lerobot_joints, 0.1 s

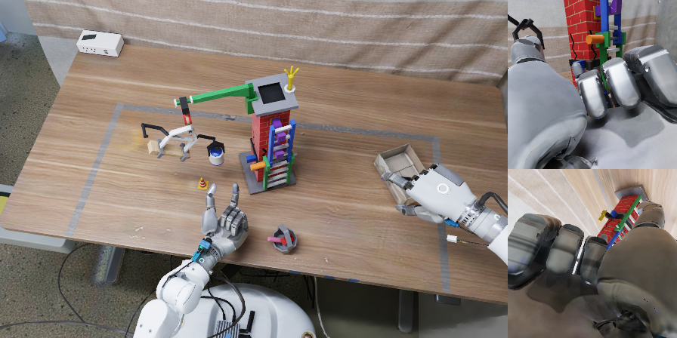R joints -79 -68 32 -92 -38 61 -5, 463 -329 275, 47 26 -84, -65 -54 -53, 59, tips -56 -129 236, -53 -199 236, -20 -143 134, 1 -143 131, 21 -149 124. L joints 84 7 18 -117 -106 3 14, 486 64 157, 77 -6 63, 38 -75 -54, 52, tips -71 135 220, -70 199 221, -32 149 122, -11 151 120, 9 156 112. Camera 32 -62 1116, 47 6 -88, 12 -99 0
{"right_j1.pos": -79.1, "right_j2.pos": -68.2, "right_j3.pos": 32.4, "right_j4.pos": -92.0, "right_j5.pos": -38.3, "right_j6.pos": 61.3, "right_j7.pos": -5.5, "right_grip.pos": 62, "right_thumb_x.pos": -56.5, "right_thumb_y.pos": -128.5, "right_thumb_z.pos": 235.6, "right_index_x.pos": -53.1, "right_index_y.pos": -199.1, "right_index_z.pos": 235.7, "right_middle_x.pos": -20.0, "right_middle_y.pos": -142.6, "right_middle_z.pos": 134.4, "right_ring_x.pos": 1.0, "right_ring_y.pos": -143.4, "right_ring_z.pos": 131.3, "right_little_x.pos": 20.7, "right_little_y.pos": -148.9, "right_little_z.pos": 123.7, "left_j1.pos": 83.5, "left_j2.pos": 7.0, "left_j3.pos": 18.5, "left_j4.pos": -117.3, "left_j5.pos": -105.6, "left_j6.pos": 3.3, "left_j7.pos": 14.0, "left_grip.pos": 55, "left_thumb_x.pos": -70.6, "left_thumb_y.pos": 134.9, "left_thumb_z.pos": 220.4, "left_index_x.pos": -70.3, "left_index_y.pos": 198.6, "left_index_z.pos": 220.8, "left_middle_x.pos": -31.6, "left_middle_y.pos": 148.8, "left_middle_z.pos": 122.2, "left_ring_x.pos": -10.7, "left_ring_y.pos": 150.9, "left_ring_z.pos": 119.9, "left_little_x.pos": 9.0, "left_little_y.pos": 156.3, "left_little_z.pos": 112.5}

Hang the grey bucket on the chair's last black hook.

{"right_j1.pos": -79.1, "right_j2.pos": -68.2, "right_j3.pos": 32.4, "right_j4.pos": -92.0, "right_j5.pos": -38.3, "right_j6.pos": 61.3, "right_j7.pos": -5.5, "right_grip.pos": 65, "right_thumb_x.pos": -56.5, "right_thumb_y.pos": -128.6, "right_thumb_z.pos": 235.6, "right_index_x.pos": -52.9, "right_index_y.pos": -198.7, "right_index_z.pos": 235.7, "right_middle_x.pos": -20.0, "right_middle_y.pos": -142.5, "right_middle_z.pos": 134.6, "right_ring_x.pos": 1.0, "right_ring_y.pos": -143.4, "right_ring_z.pos": 131.3, "right_little_x.pos": 20.7, "right_little_y.pos": -148.9, "right_little_z.pos": 123.7, "left_j1.pos": 83.4, "left_j2.pos": 9.7, "left_j3.pos": 20.5, "left_j4.pos": -115.7, "left_j5.pos": -97.6, "left_j6.pos": 2.8, "left_j7.pos": 10.1, "left_grip.pos": 48, "left_thumb_x.pos": -69.3, "left_thumb_y.pos": 137.7, "left_thumb_z.pos": 220.2, "left_index_x.pos": -69.4, "left_index_y.pos": 196.2, "left_index_z.pos": 220.7, "left_middle_x.pos": -31.6, "left_middle_y.pos": 148.8, "left_middle_z.pos": 122.2, "left_ring_x.pos": -10.8, "left_ring_y.pos": 150.9, "left_ring_z.pos": 119.9, "left_little_x.pos": 9.0, "left_little_y.pos": 156.3, "left_little_z.pos": 112.5}
